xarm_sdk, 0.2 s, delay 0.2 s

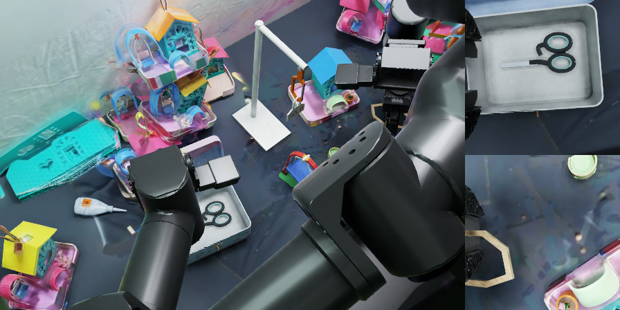R 163 -223 66, -8 -14 -99, 56 -82 8, 5. L 305 299 108, -1 -2 -100, -91 41 0, 35. Camera -22 469 1084, 33 -33 -89, -70 -71 0
right.set_servo_cartesian([163.1, -222.6, 66.0, 175.6, 8.4, 33.8])
right.set_gripper_position(55)
left.set_servo_cartesian([305.2, 298.8, 108.1, -179.8, -1.4, -114.3])
left.set_gripper_position(357)

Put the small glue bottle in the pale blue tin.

right.set_servo_cartesian([174.2, -214.4, 75.0, 170.0, -0.9, 28.3])
right.set_gripper_position(0)
left.set_servo_cartesian([321.7, 361.0, 114.6, -178.0, -0.4, -122.2])
left.set_gripper_position(373)
